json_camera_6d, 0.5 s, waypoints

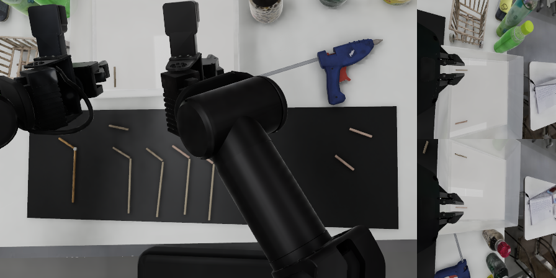R -10 -140 783, 14 -41 90, 99 -3 -16, 19. L -217 -135 818, 12 -36 93, 99 -4 -14, 20. Camera 862, -16 -5 -99
{"right": {"position": [-0.010, -0.140, 0.783], "rotation": [-0.091, -0.913, -0.398, 0.987, -0.028, -0.161], "gripper": 0.019}, "left": {"position": [-0.217, -0.135, 0.818], "rotation": [-0.091, -0.933, -0.347, 0.989, -0.043, -0.145], "gripper": 0.020}}

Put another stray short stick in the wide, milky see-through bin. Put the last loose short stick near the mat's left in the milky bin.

{"right": {"position": [0.062, -0.067, 0.748], "rotation": [-0.302, -0.905, -0.301, 0.952, -0.274, -0.133], "gripper": 0.020}, "left": {"position": [-0.216, -0.062, 0.797], "rotation": [-0.374, -0.898, -0.233, 0.927, -0.352, -0.131], "gripper": 0.021}}
